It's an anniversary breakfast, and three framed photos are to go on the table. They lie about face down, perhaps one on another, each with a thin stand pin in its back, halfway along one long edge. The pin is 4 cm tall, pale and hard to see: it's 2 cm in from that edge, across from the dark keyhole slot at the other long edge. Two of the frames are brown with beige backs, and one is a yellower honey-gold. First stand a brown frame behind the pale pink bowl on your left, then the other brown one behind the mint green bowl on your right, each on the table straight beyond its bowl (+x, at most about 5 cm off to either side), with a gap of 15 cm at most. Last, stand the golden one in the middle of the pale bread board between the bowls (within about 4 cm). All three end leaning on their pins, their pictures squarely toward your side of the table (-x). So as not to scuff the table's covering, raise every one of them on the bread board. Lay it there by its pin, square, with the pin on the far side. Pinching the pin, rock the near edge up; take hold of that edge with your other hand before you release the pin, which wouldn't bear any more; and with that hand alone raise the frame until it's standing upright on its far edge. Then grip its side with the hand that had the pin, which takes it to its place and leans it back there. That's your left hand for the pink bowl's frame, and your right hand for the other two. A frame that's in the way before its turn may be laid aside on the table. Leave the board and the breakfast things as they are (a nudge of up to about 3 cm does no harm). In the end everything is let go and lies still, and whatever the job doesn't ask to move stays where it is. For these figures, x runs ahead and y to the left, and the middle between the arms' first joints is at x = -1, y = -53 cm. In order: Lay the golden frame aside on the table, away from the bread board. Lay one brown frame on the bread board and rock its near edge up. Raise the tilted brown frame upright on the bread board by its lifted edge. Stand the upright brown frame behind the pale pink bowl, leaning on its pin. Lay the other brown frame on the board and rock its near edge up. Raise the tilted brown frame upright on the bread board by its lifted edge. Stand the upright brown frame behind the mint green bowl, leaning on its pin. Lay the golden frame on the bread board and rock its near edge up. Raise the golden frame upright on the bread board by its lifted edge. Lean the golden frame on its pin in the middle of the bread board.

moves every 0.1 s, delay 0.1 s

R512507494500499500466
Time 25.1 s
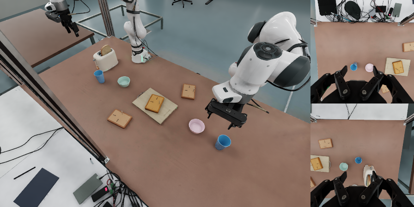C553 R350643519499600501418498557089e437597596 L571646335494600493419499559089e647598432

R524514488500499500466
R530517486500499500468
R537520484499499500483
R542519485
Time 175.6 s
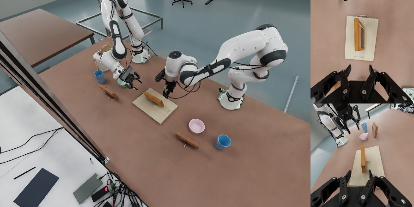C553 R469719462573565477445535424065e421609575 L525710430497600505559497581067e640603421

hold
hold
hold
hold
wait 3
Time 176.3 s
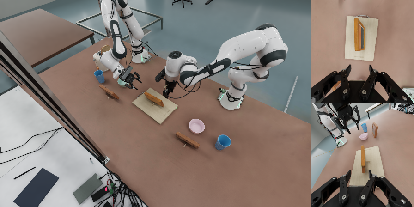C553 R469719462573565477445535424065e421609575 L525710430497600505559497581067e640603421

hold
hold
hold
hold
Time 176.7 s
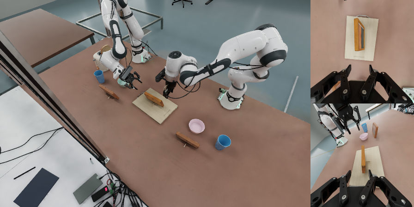C553 R468719463573565477445535424065e421608575 L525710430497600505559497581067e640603421

hold
hold
hold
hold
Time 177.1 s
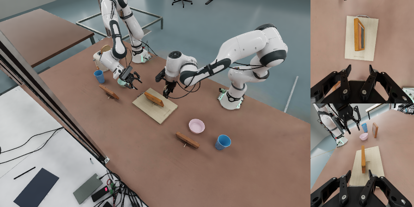C553 R468719463573565477445535424065e421608575 L525710430497600505559497581067e640603421

done
